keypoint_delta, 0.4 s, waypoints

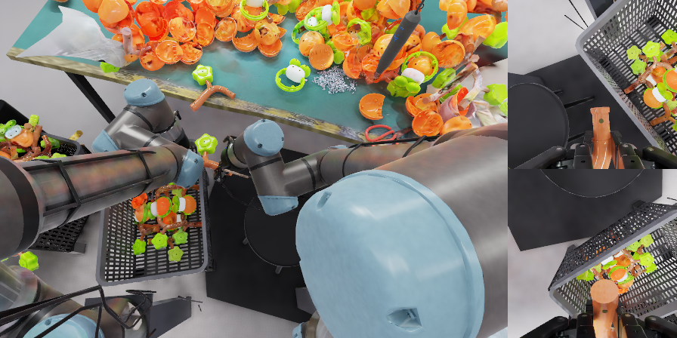R -79 749 326, -38 91 17, -44 -2 -90, 24. L -169 772 324, 19 96 -19, -83 26 49, 23. Camera 1490, 3 92 40, 100 -3 0

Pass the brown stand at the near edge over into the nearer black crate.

R499500500491500478511501521 L499501498519495491481507513
